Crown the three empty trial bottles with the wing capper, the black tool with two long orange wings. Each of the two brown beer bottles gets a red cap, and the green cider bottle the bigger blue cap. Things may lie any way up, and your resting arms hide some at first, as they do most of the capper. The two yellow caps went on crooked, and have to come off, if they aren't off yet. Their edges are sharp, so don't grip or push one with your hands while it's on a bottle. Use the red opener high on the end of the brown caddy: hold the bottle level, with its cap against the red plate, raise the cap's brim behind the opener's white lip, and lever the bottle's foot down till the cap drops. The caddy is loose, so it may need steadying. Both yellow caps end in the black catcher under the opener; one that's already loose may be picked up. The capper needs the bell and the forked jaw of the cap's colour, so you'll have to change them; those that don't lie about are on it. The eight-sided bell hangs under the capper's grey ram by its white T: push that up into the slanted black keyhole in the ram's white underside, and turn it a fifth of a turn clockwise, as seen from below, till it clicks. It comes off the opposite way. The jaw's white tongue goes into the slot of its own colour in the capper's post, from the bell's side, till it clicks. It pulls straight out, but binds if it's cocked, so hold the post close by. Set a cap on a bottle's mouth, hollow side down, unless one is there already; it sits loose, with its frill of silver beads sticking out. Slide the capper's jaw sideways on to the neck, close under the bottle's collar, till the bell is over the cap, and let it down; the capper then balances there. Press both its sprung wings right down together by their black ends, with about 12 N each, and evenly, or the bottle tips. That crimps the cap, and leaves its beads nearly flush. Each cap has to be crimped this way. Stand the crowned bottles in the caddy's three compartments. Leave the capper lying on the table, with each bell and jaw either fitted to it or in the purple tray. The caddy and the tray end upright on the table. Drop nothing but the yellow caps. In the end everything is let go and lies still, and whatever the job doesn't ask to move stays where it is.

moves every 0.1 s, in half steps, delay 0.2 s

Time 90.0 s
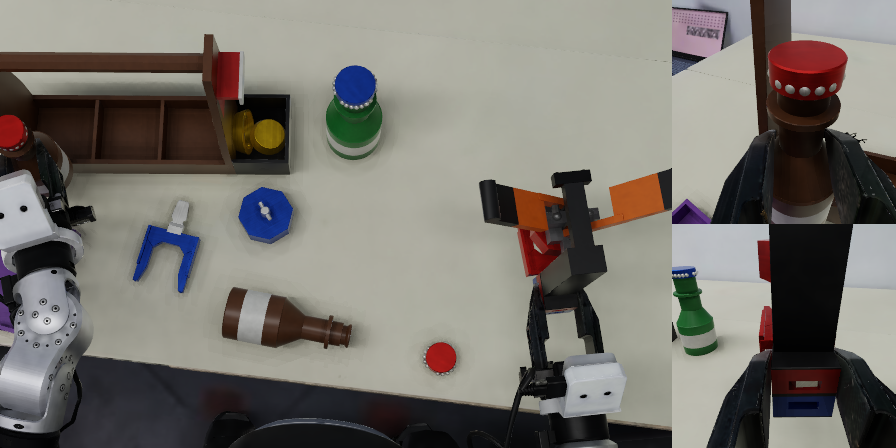C575 R550711291489498599599501511030e573691207 L426710324470519593595500531026e433705235

L502516572494500501490
L503518546494500501490
L504516518
L504524504
L508530503
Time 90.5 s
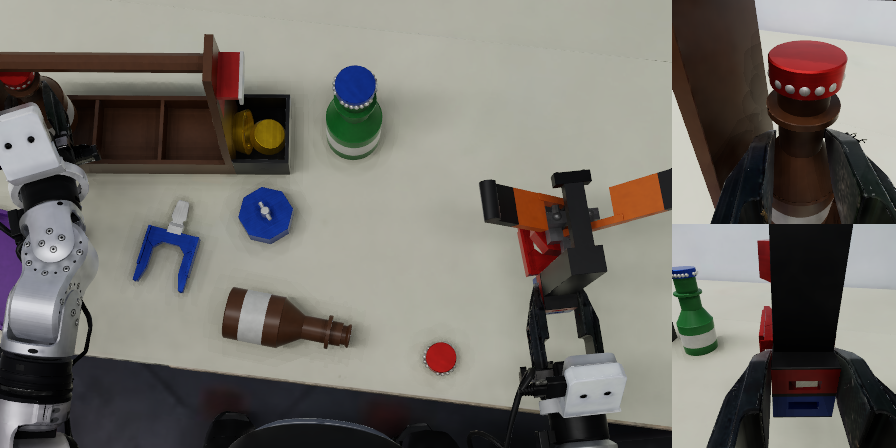C575 R550711291489498599599501511030e573691207 L426712338469521593595501531026e436705248

L506542503
L506542503
L506536503
L508530503
L508518503
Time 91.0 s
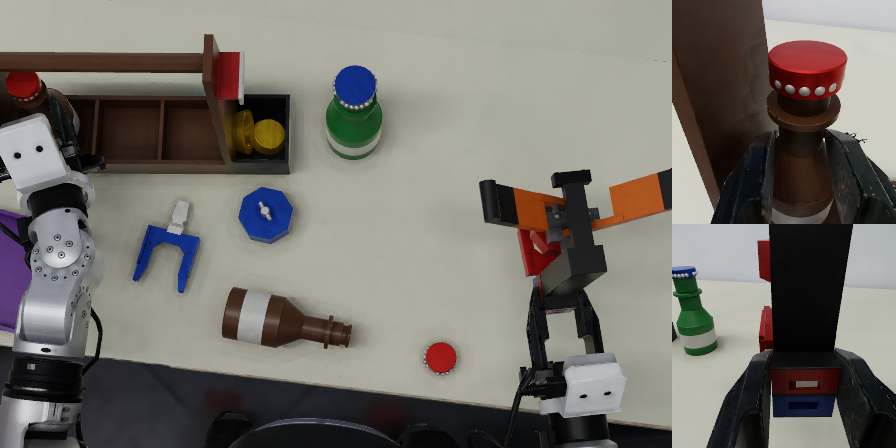C575 R550711291489498599599501511030e573691207 L425719338469522592595501532026e437706247

L508512503
L510512503
L510512503
L510512501
L512512501
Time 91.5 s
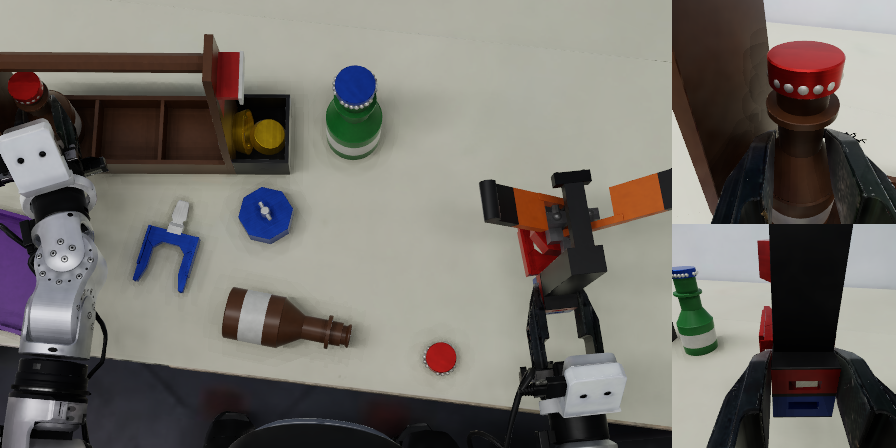C575 R550711291489498599599501511030e573691207 L425721338469519593595501532025e438707247

L510512501
L508510501
L508510499
L506510499
L506510499
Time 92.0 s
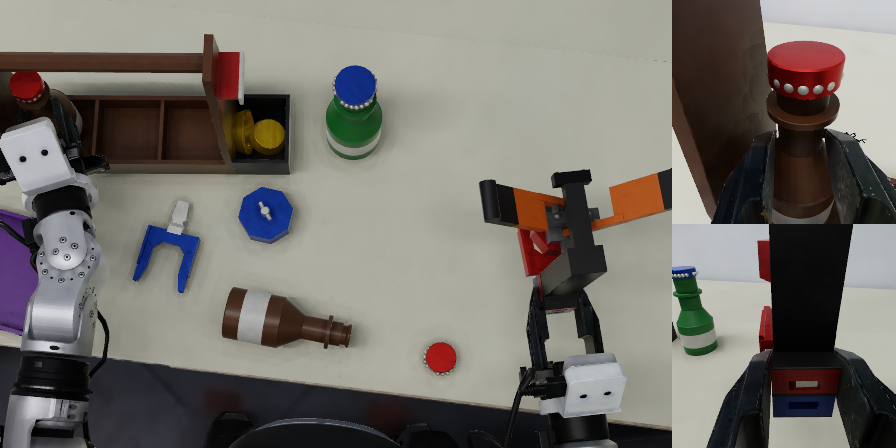C575 R550711291489498599599501511030e573691207 L426721338468519593595501532025e438707247

L506508499
L504508498
L504508498
L504508498498500498514
L502506498498500498512
L502506498498500498509
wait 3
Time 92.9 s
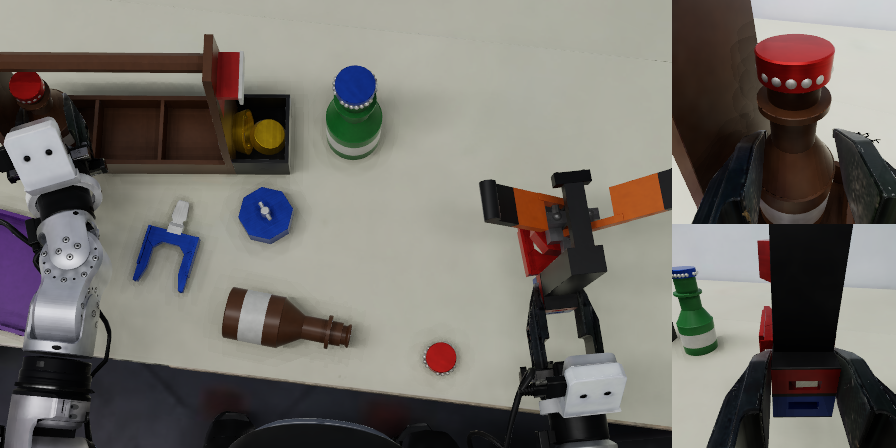C575 R550711291489498599599501511030e573691207 L427722338469520593595501531037e438707246

L509496467
L519488434
L529472416
L528446421510500501500
L533452448495512513500
L537466472476524523500
L546482479460538538509
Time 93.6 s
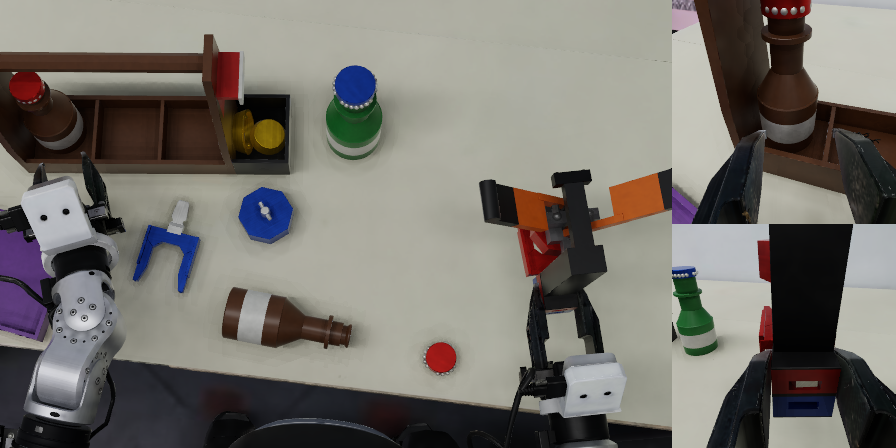C575 R550711291489498599599501511030e573691207 L433723322472527592596503529037e436707235

L555496470449546546509
L558500464447552552510
L560504459449556552505
L558508456449560550508
L559512453449564546506
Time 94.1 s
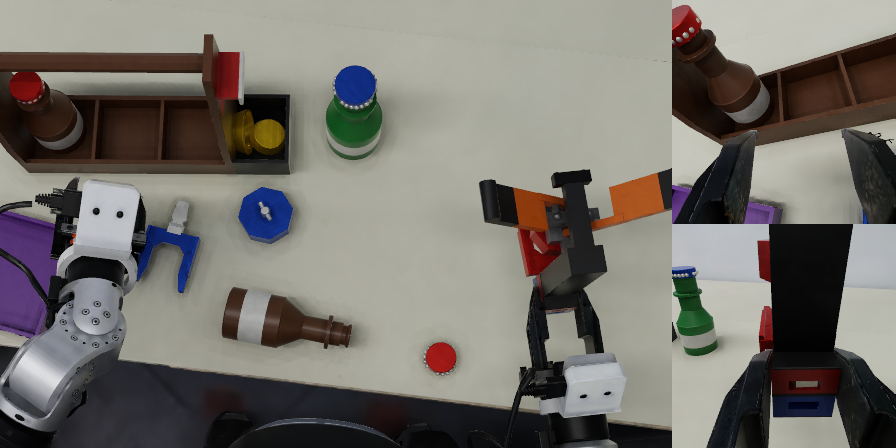C575 R550711291489498599599501511030e573691207 L444721316490552585593536489048e426696240

L561514449444566538510
L563518445441564532507
L564518443438562527510
L564520439438558523507e535434579
L558520442439556529506
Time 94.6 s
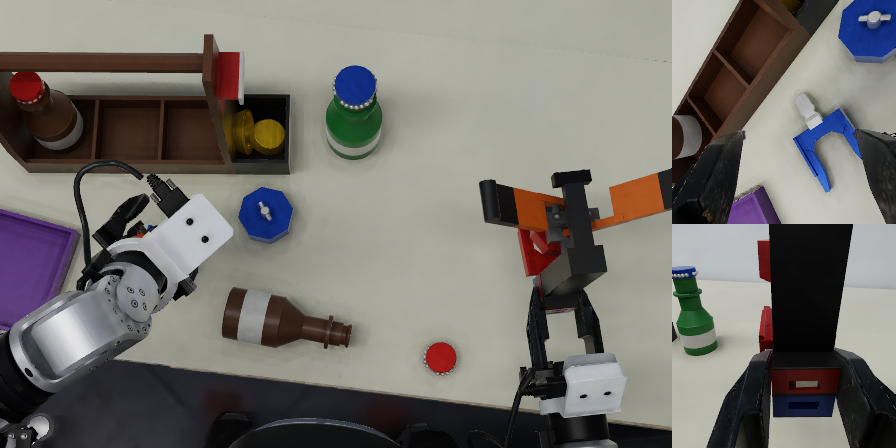C575 R550711291489498599599501511030e573691207 L461721305510582557557542429063e427682257

L560520441439556535500
L556514444448556544500
L549506451459556551500
L540504464475548545500
L531508475484538536500
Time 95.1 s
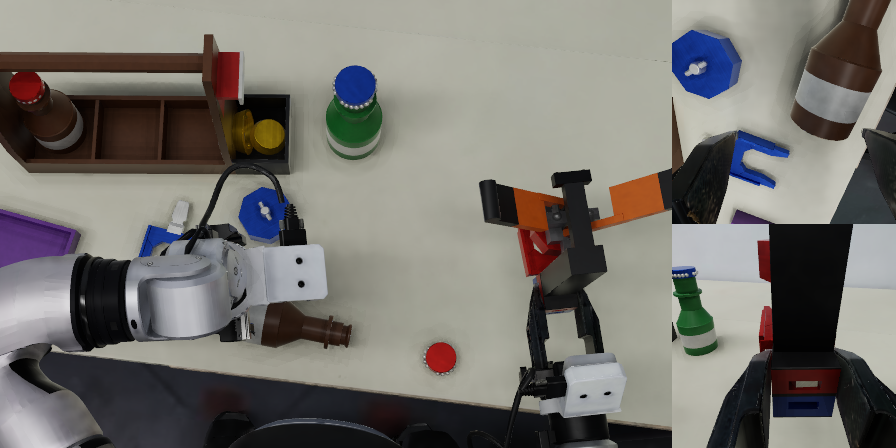C575 R550711291489498599599501511030e573691207 L477723291502599510504510401070e441669276

L517506492494518517500e553470510
L513498509502506504500e522476502
L509496511
L513496513503498494500
L514494515505498493500
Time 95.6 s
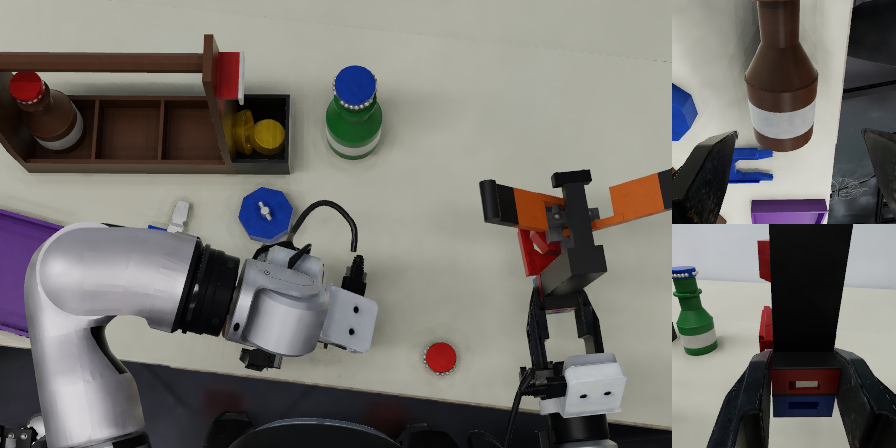C575 R550711291489498599599501511030e573691207 L481725284481598500480496402070e457661282

L514494515505500493500
L511494513505500493500
L509496509
L505496508
L505498506
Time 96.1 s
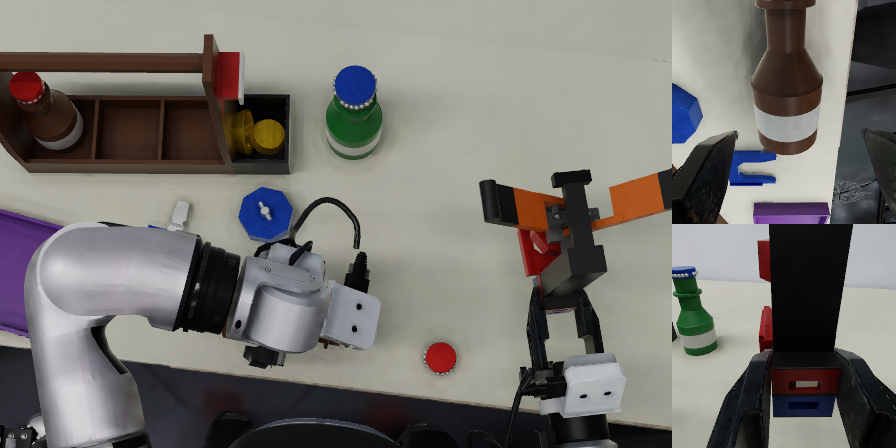C575 R550711291489498599599501511030e573691207 L482725285483599501480497402070e458661282

L502498504
hold
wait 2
L496524500500498502500
L490546501
L486562503
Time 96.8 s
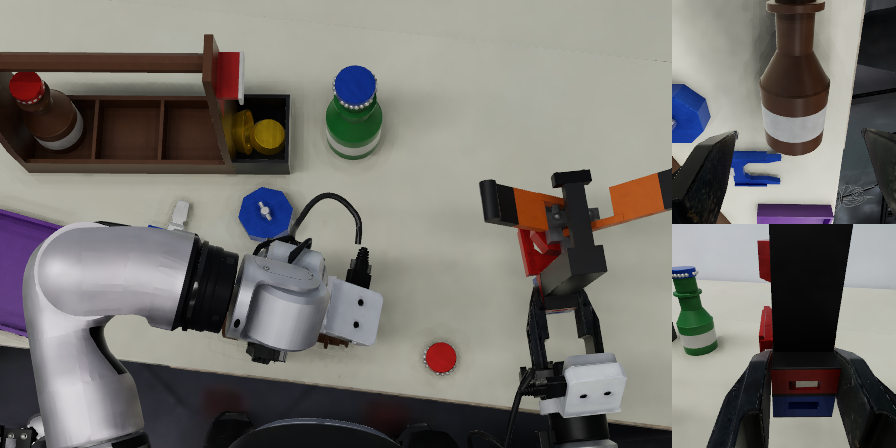C575 R550711291489498599599501511030e573691207 L483725286485599502480499402070e457661282

L483564506500498504500
L486554503e506518501
L490542501e508508501
L491528493
L493520493
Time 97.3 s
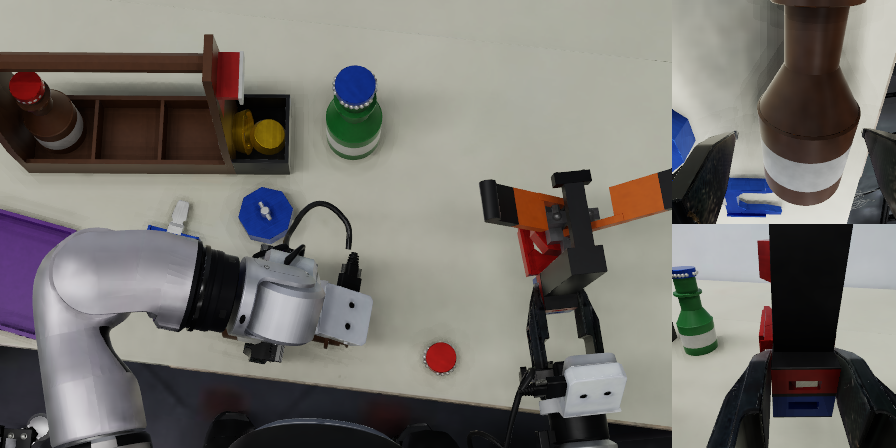C575 R550711291489498599599501511030e573691207 L481736288484599503482500402070e457668282

L495512492496500502460
L495508492496500502460
L495506492498500502460
L495504494498500502460
L495504494498500502460
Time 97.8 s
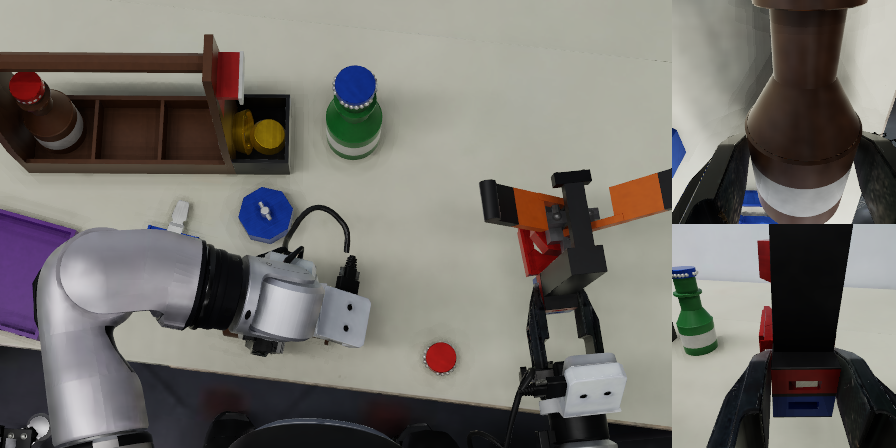C575 R550711291489498599599501511030e573691207 L480739287484599502482499402052e458668282

L495506494498500502460
L502478498499498494490
L508452503503496488490
L534454520510488465490
L556472534518482446490
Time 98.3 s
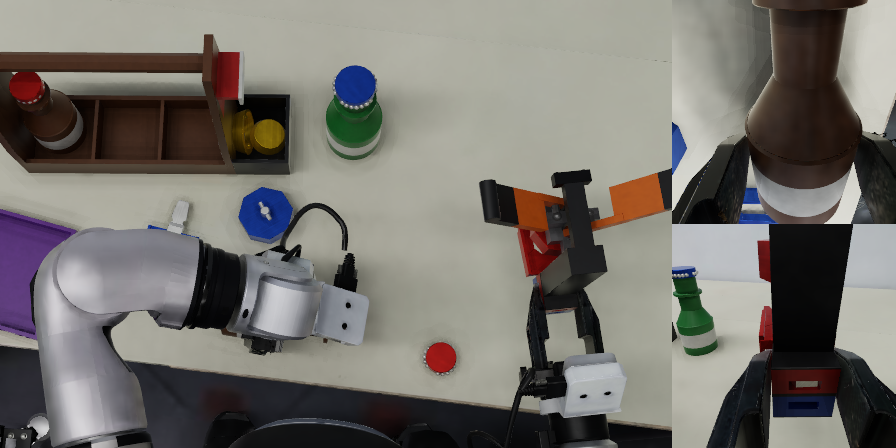C575 R550711291489498599599501511030e573691207 L480737288485599503484501401052e456668282

L565486545523474433490e439522478
L572484551525472429490e443528474
L574482550525470429490
L574478550527468429490
L574472554529466429490
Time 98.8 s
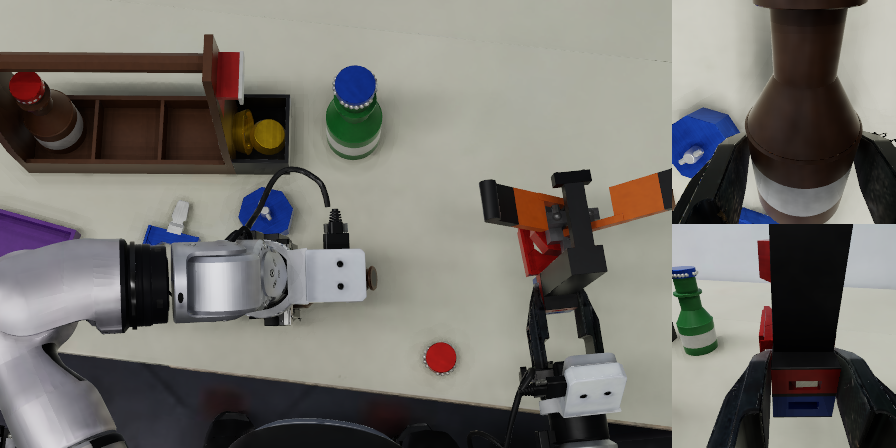C575 R550711291489498599599501511030e573691207 L489734296522596517507516402052e444670277

L574468556530466426490
L571466559530464426490
L565462561533460428490
L563460560531460428490
L560456558531460428490
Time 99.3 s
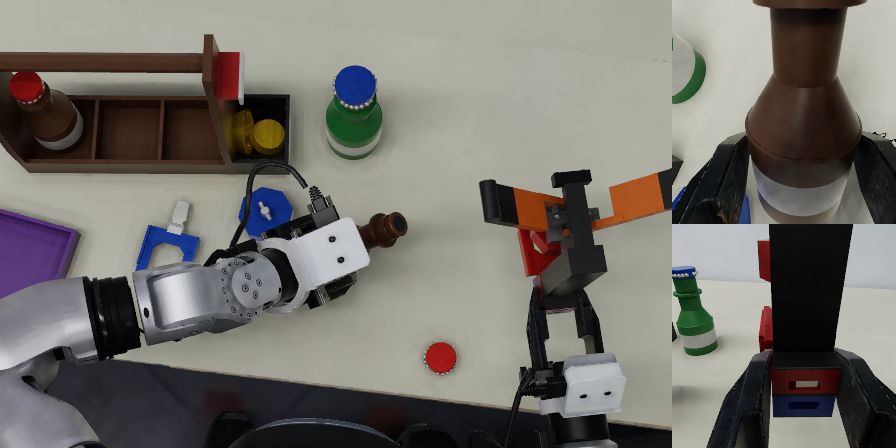C575 R550711291489498599599501511030e573691207 L503734305555571543543520412052e438684270

L553452559531458430490
L548448557531458430490e552584462
L533474545527468447490e552572462
L518498534524476463490
L505514524518488482490
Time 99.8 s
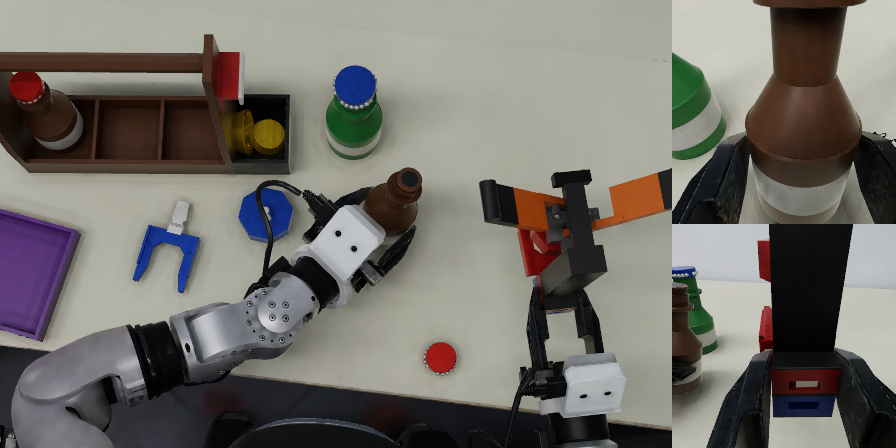C575 R550711291489498599599501511030e573691207 L516731315563532571574504433052e444701264

L507522507511498489490
L508508501507502491490
L506504495
L505504491
L507504489
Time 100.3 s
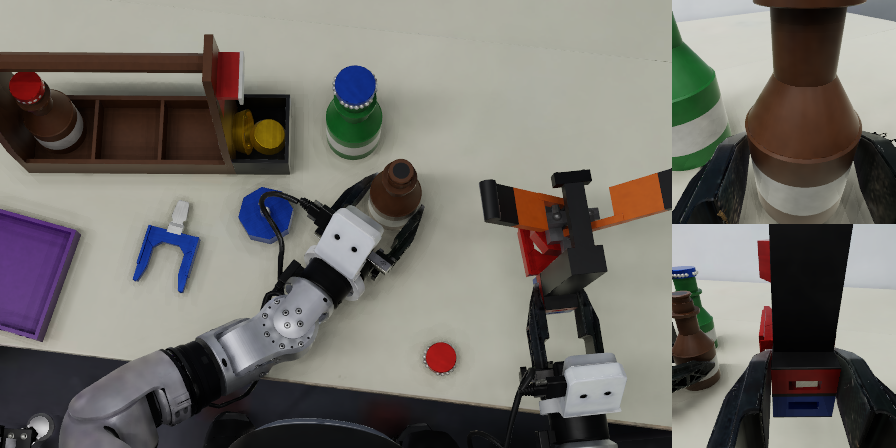C575 R550711291489498599599501511030e573691207 L517734320559516579580501440052e452708259

L507504489
L507504489
L505504491
L505504491
L505502493
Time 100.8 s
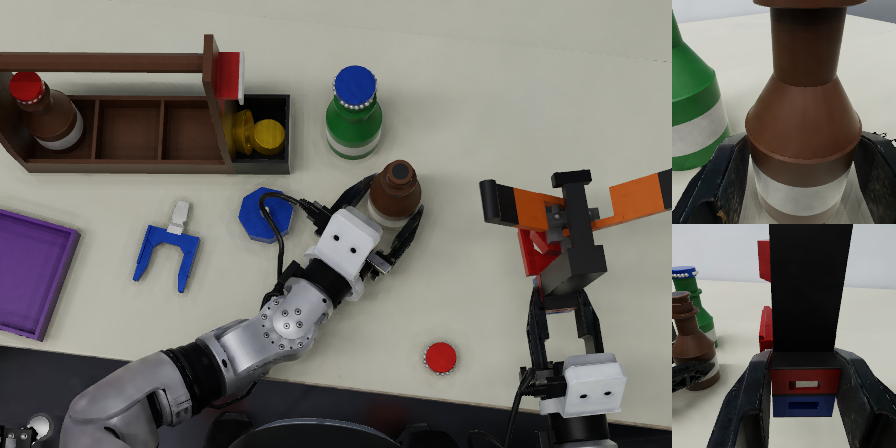C575 R550711291489498599599501511030e573691207 L517734320559516579580501440052e452708259

L504502496
L504502496
hold
hold
hold
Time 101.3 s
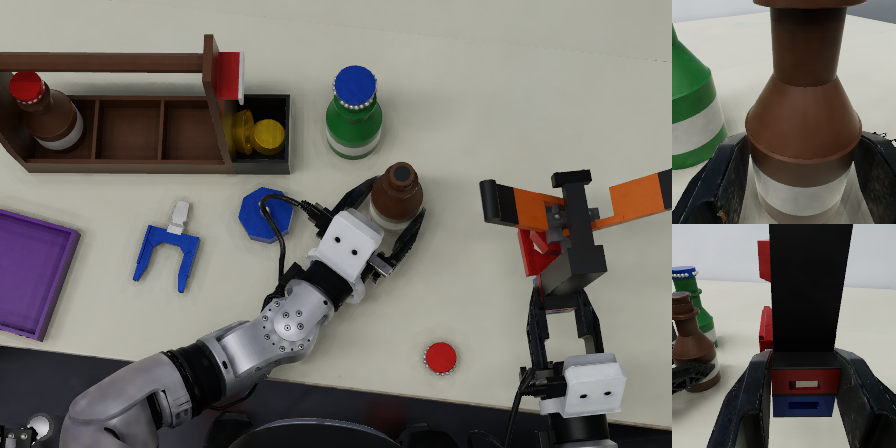C575 R550711291489498599599501511030e573691207 L517734319559516579580501440052e452708259

hold
L500502500500500502518
L498502500500500502518
L498500500500500500515
L499486506
L499486508
L499490506
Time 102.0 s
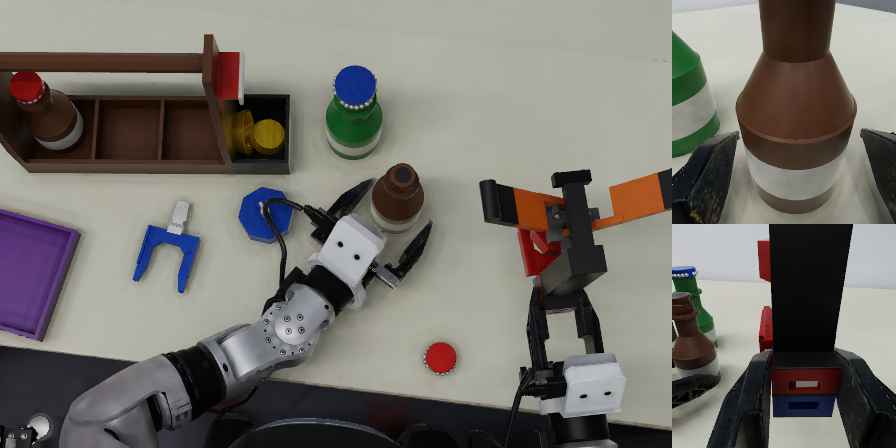C575 R550711291489498599599501511030e573691207 L518736318560519578579501439068e452709259

L499492506
L480490480
L463488454
L457486432
L462484426
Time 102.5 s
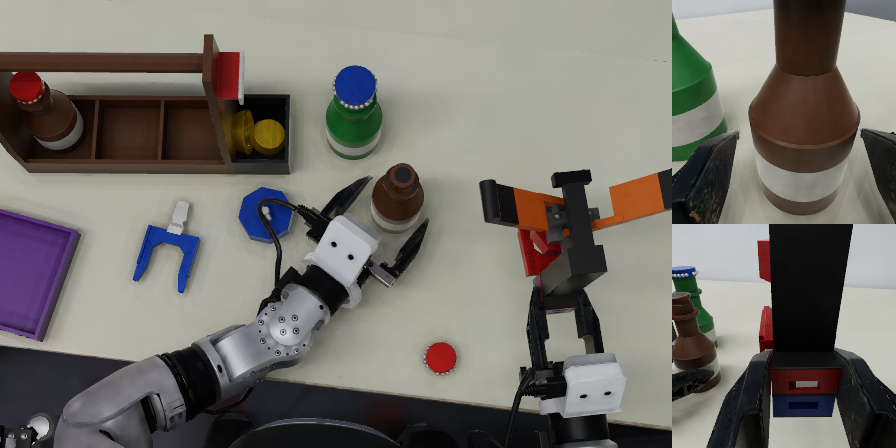C575 R550711291489498599599501511030e573691207 L515735317559517579580501440068e450708258

L498494406489512509495
L534504388478520520495
L553514360471534531491
L548522344468540538493e497502492
L545524354471540531500e507510491
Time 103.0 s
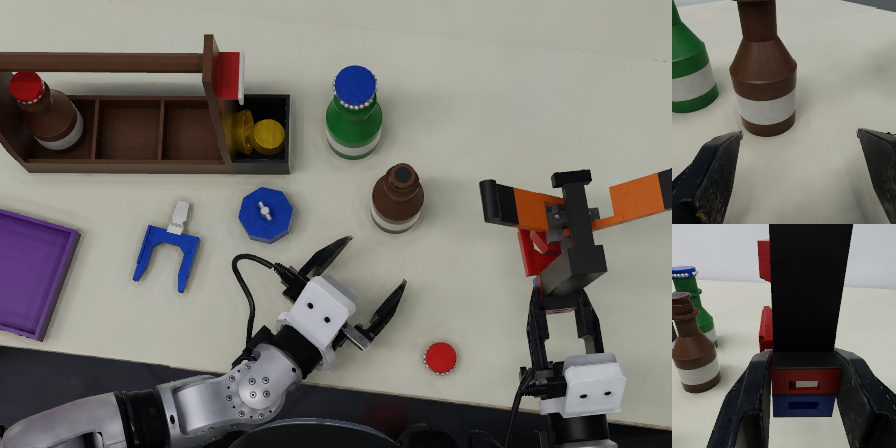C575 R550711291489498599599501511030e573691207 L512733299563526573576502434063e439706252

L543526375474538523500
L524522423483524512500
L508514459491512507500
L500508482494504503500
L501508486
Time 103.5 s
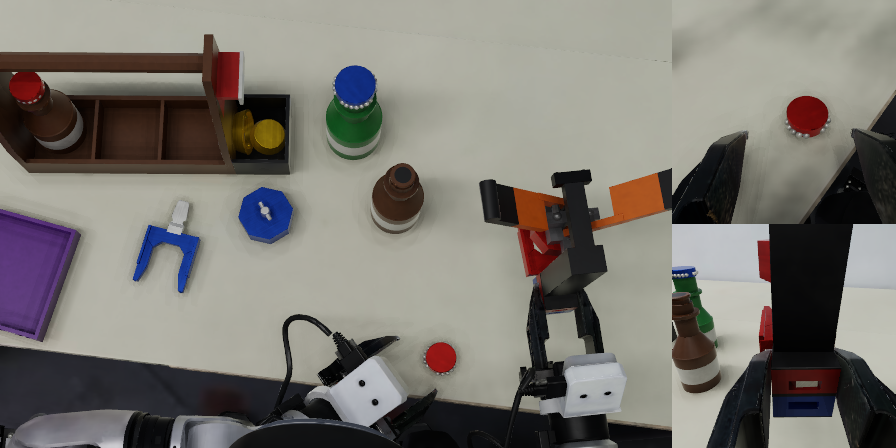C575 R550711291489498599599501511030e573691207 L520736275572548551558501418058e441707252

L501506488
L501506490
L499506490
L499504492
L500502496
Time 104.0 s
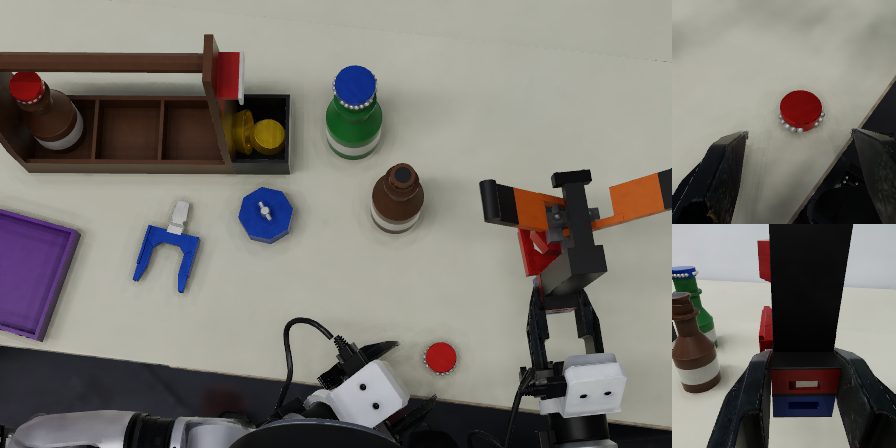C575 R550711291489498599599501511030e573691207 L520737274572549550557501418058e441707252

hold
hold
L524516516
L546534531
L544536536
L526530533
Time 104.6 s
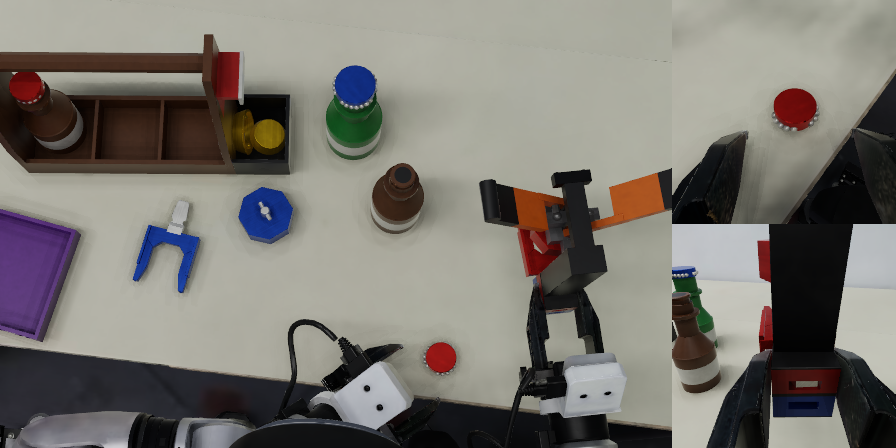C575 R550711291489498599599501511030e573691207 L523738274572549548556499417058e442708252

L513514525
L508506519
L501504514504498502495
L499504510504498502495
L497504508502500502492
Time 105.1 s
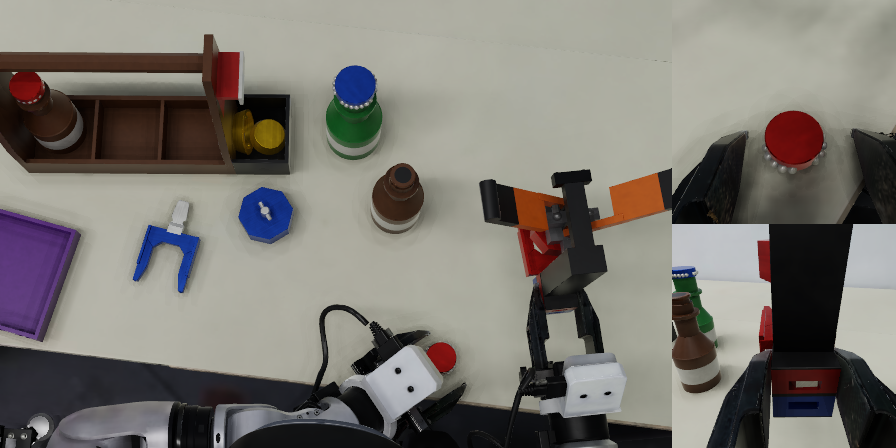C575 R550711291489498599599501511030e573691207 L528743278572549549556499417057e449710254

L497504506502500502492
L498504504500500502492
L498502504500500502492
L498502504500500502492
L498502502500500502492
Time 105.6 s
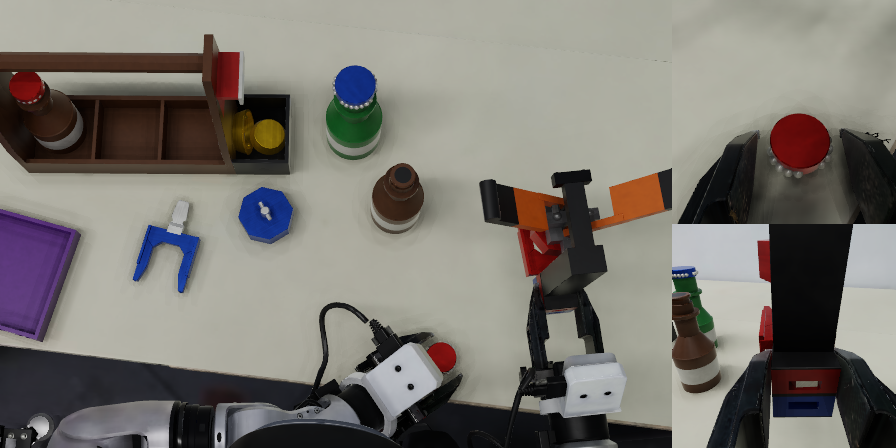C575 R550711291489498599599501511030e573691207 L528743279572549549557500418043e449710254

L498502500500500502492
L500502500500500502492
L500502500500500500492
L498502500500500500495
L498502500500500500495
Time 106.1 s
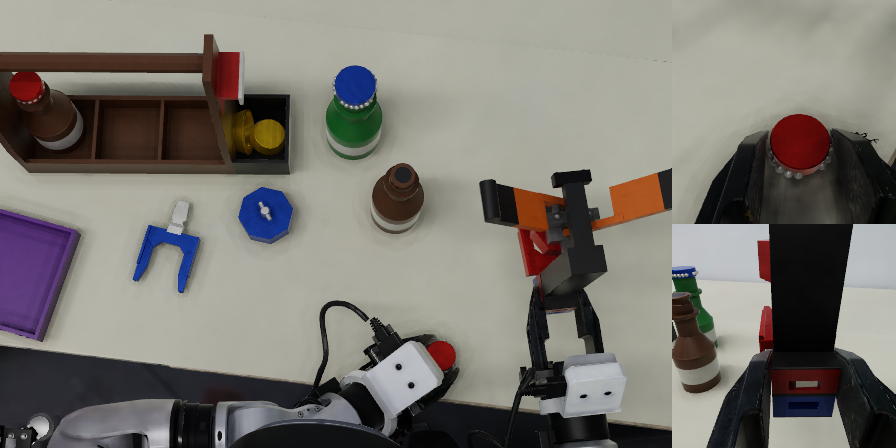C575 R550711291489498599599501511030e573691207 L528743279572549550557501418035e449710254

L498472502500500500506
L498440504
L494404523
L494380541
L486378562
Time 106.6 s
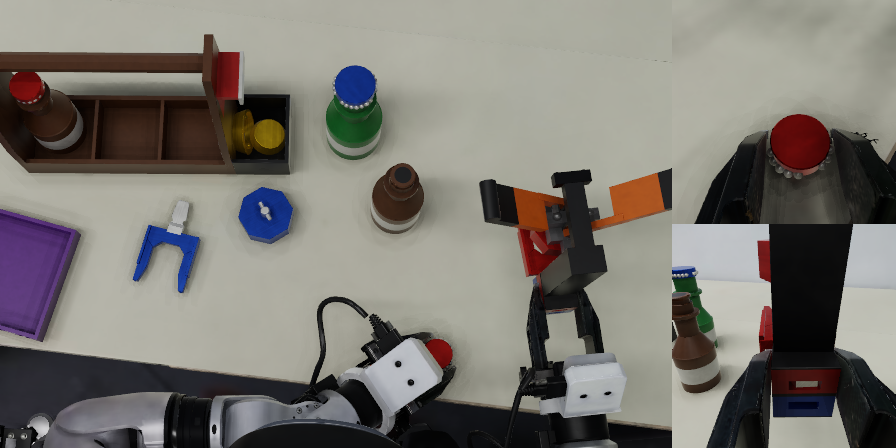C575 R550711291489498599599501511030e573691207 L527738280571551549556502417035e449708257

L483378570e504454554
L479386585e500446552
L474392593
L470414612
L467434622497496494500
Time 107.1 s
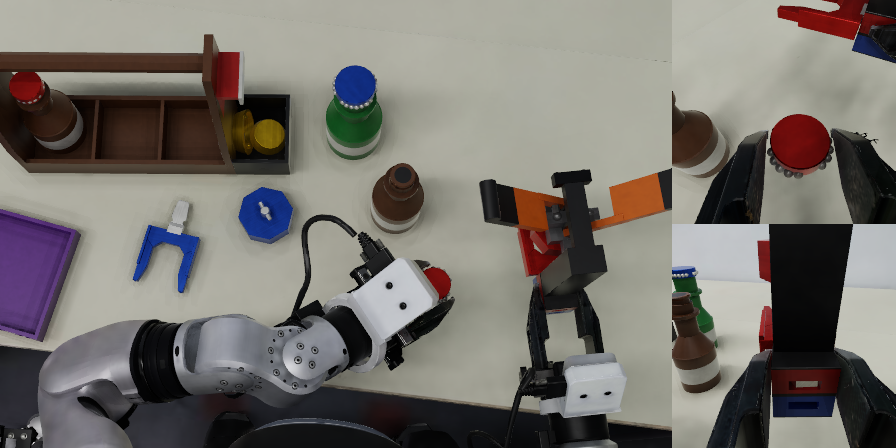C575 R550711291489498599599501511030e573691207 L524714294571551549555502417035e448699268

L471470610499496494500
L474494597502494496500
L486496562505496493500
L494488537508496495500
L500478518508498495500
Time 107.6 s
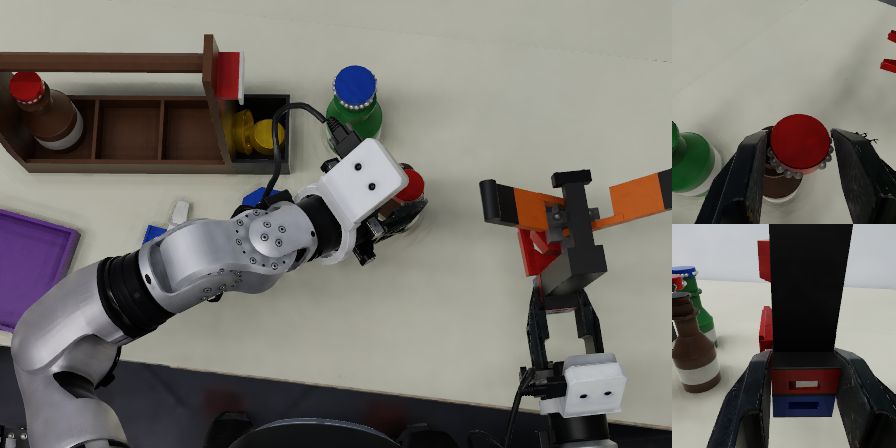C575 R550711291489498599599501511030e573691207 L517709314571553547556499417035e446689274

L499478514506498495500
L501478512506498495500
L501478514506496495500
L501480512506496495500
L501486508
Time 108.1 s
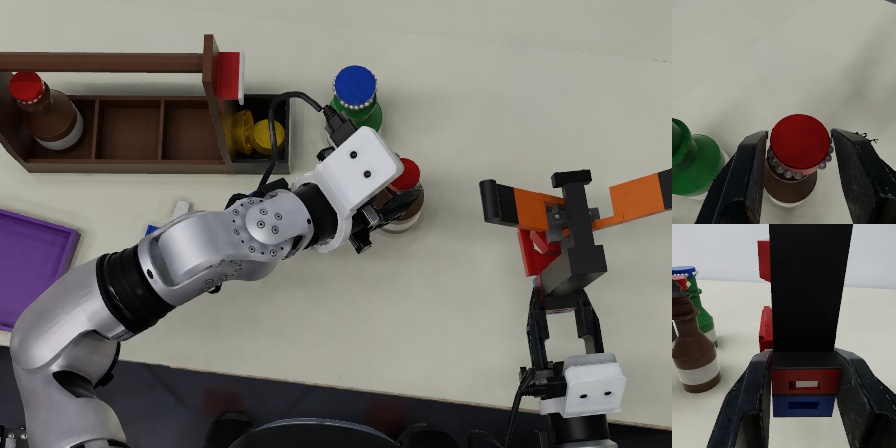C575 R550711291489498599599501511030e573691207 L517709316571552547556499417035e445688274

L502490504
L500494502
hold
hold
hold
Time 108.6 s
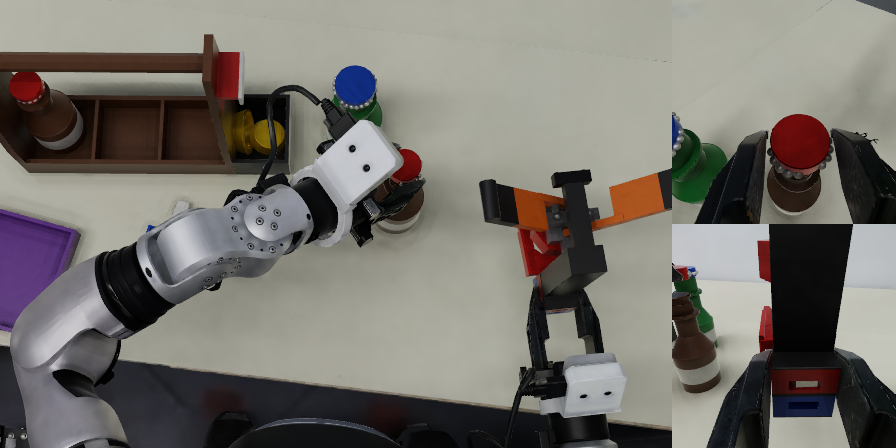C575 R550711291489498599599501511030e573691207 L517707318571550549557500418035e446688274

hold
L502516498
L504528498
L502526498
L502518498
L500510498
L500508498
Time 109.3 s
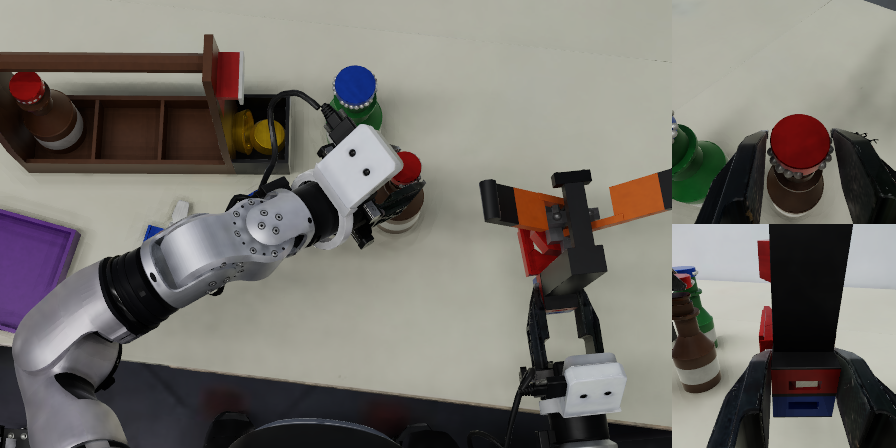C575 R550711291489498599599501511030e573691207 L517709318571549550557500418035e446690273

L500508496
L500508496
L500506496
L500504498
hold
hold
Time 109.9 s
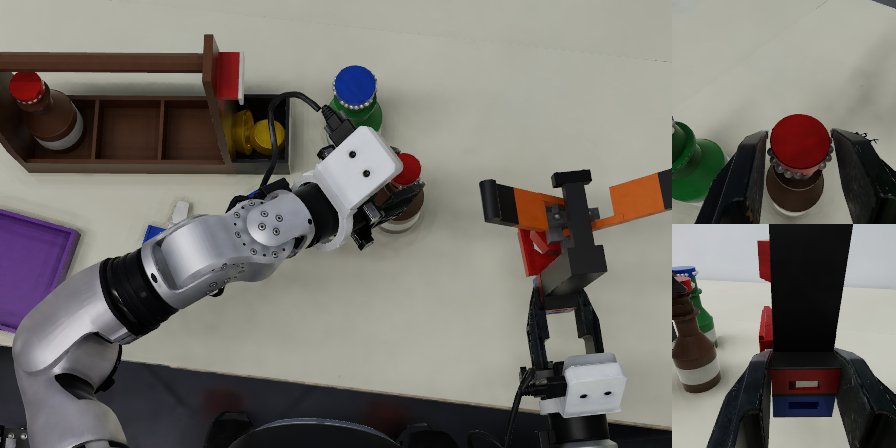C575 R550711291489498599599501511030e573691207 L517710318571550550557500418035e446690273

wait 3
L502500500
L502504500
L500508500
L500510500
L500512500
L500508502
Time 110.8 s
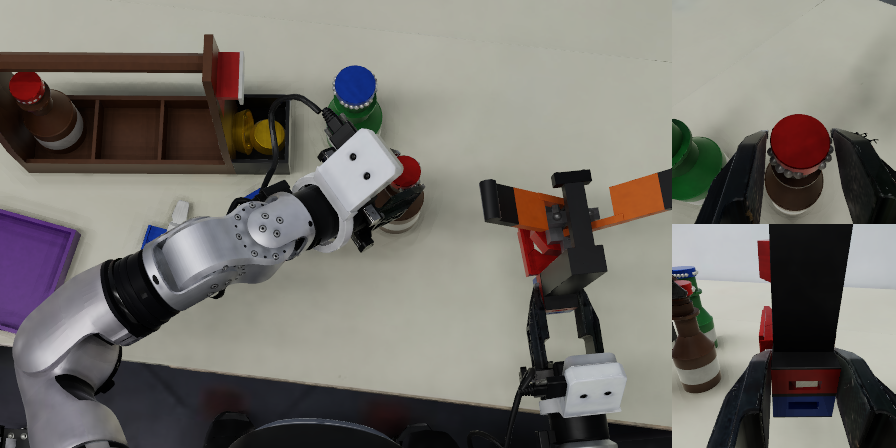C575 R550711291489498599599501511030e573691207 L517711317571550550557500418035e446690273

L502504500
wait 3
L500504500
L500506500
L500506500500500500515
L500502500500500500515
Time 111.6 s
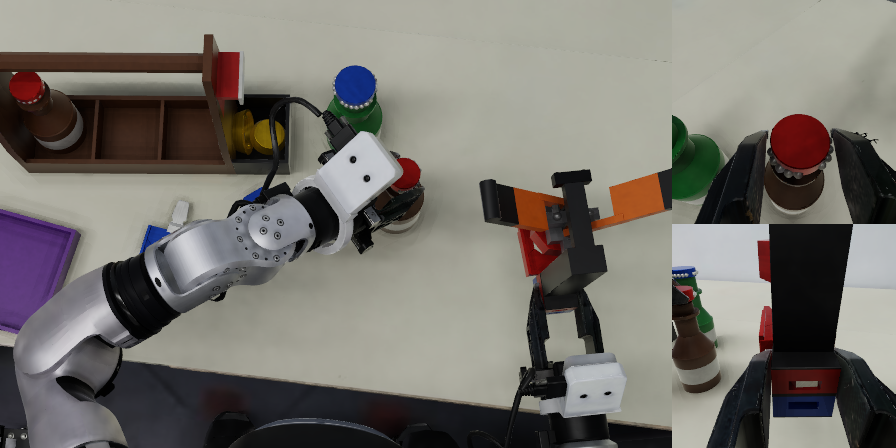C575 R550711291489498599599501511030e573691207 L517713317571550550557500418035e445691272

L500502500500500500509
hold
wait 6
L478476484
L457450470
R460510502500502500490 L458468466506498485500
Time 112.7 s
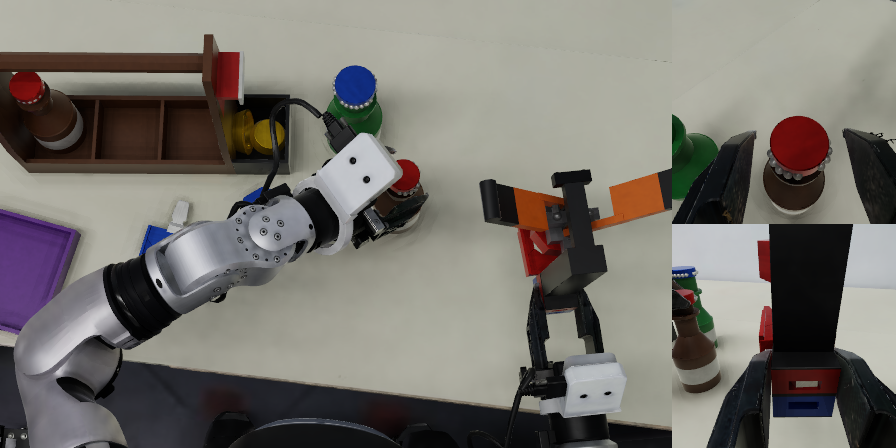C575 R550711291489498599599501511030e572692208 L517713317571550550557500418048e444692271

R420520502502504502490 L471500473513496468500
R377530497500500498490 L468520479528488459500
R358538489497496494490 L460512482542482455500
R369534494495490492490 L461500478545484465500
R388526502495486492490 L467492477541488473500
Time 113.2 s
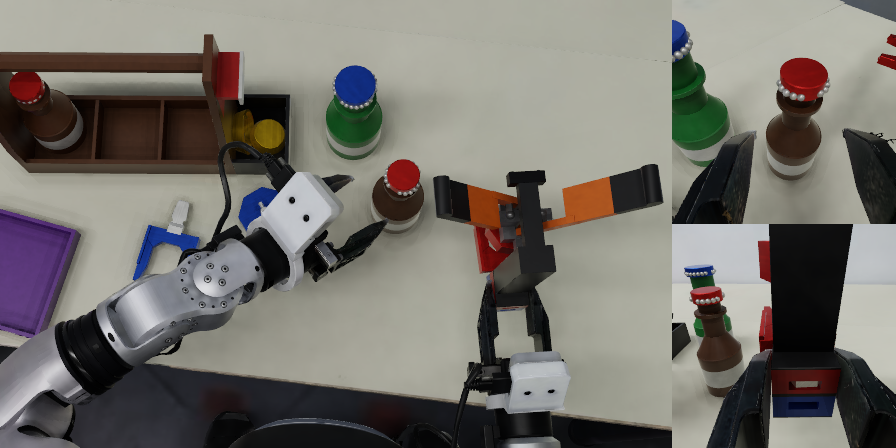C575 R537714292493498600600504507030e566701209 L507716311574536557563495422048e435697259

R434518501495488492490 L482492484527494485500
R465510496497492494490 L495492490513500493500
R485504496 L504492496
R490500497 L504500496
R490500497 L502500496
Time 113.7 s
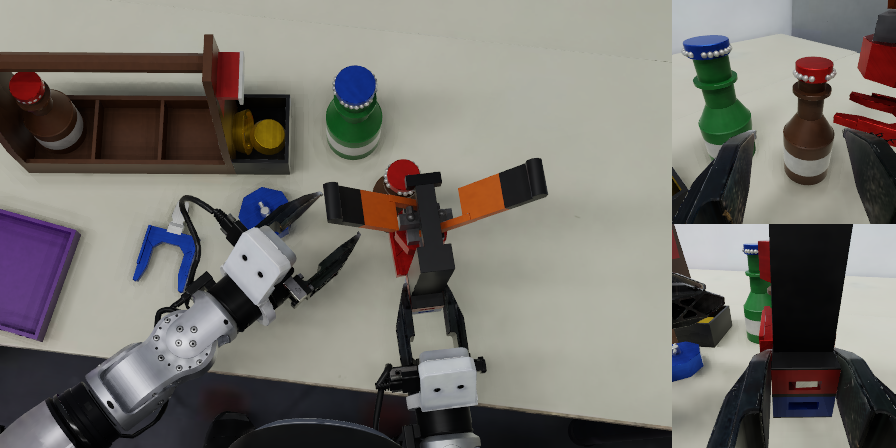C575 R521718293488500599599501512030e558709213 L502716309573511568568500427048e432703245

R490498497 L502500496
R492498497 L502500496
R494498499 L504500496
L504500496
hold
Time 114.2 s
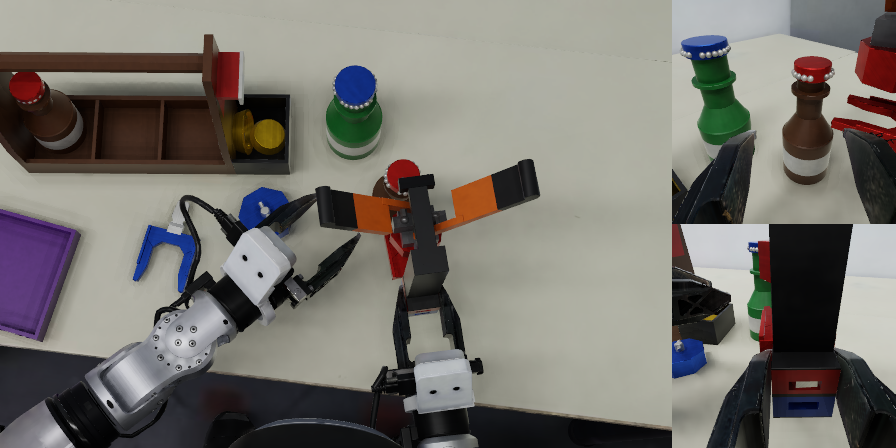C575 R520718292486500599599500514030e558709213 L502716308573511567568501427048e432702245

hold
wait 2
R499498510502504500490
R500496520504508500490
R502500518504508498490
R505506508500504496490
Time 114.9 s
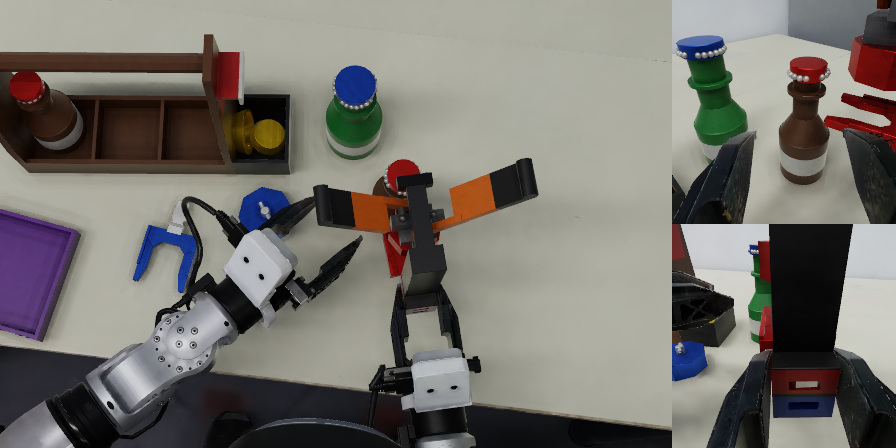C575 R519717293487499599599500513030e557709214 L502716308573511567567500426048e432702245

R502504516
R497502530
R496504541
R498510542
R500510536
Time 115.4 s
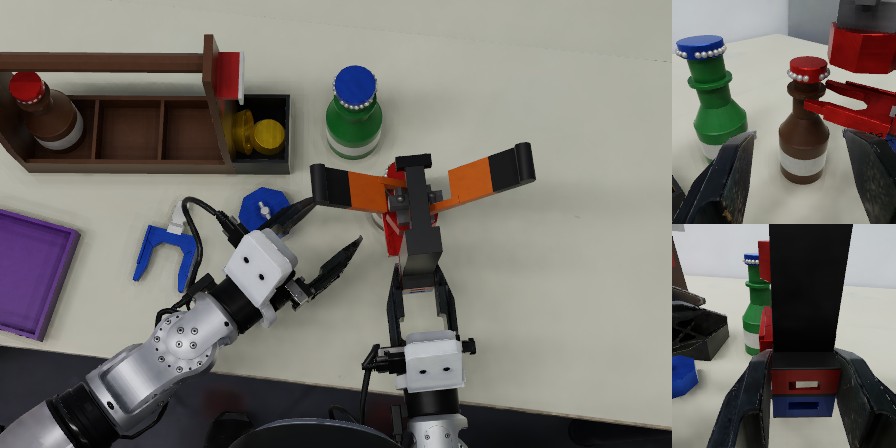C575 R519717298490497599599498510030e555711218 L502716308573511567567500426048e432703245

R501508532
R501510530
R501510530
R502510520
R503510510
